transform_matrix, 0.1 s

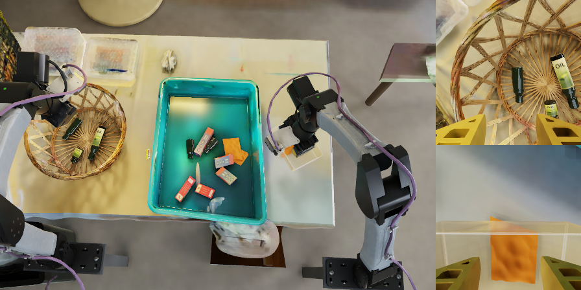R 348 -201 43, -11 18 -98, 85 53 0, 43. L 370 414 177, 31 5 -95, -55 -81 -22, 35. Camera -7 -13 1116, 30 2 -95, 6 -100 0
right matrix: -0.521 0.846 -0.112 0.348 0.826 0.533 0.185 -0.201 0.216 0.004 -0.976 0.043; gripper: 0.043
left matrix: 0.776 -0.549 0.310 0.370 -0.590 -0.805 0.053 0.414 0.221 -0.224 -0.949 0.177; gripper: 0.035

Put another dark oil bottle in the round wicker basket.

right matrix: -0.516 0.846 -0.130 0.341 0.827 0.532 0.178 -0.208 0.220 -0.016 -0.975 0.082; gripper: 0.042
left matrix: 0.771 -0.566 0.292 0.364 -0.605 -0.794 0.058 0.396 0.199 -0.221 -0.955 0.175
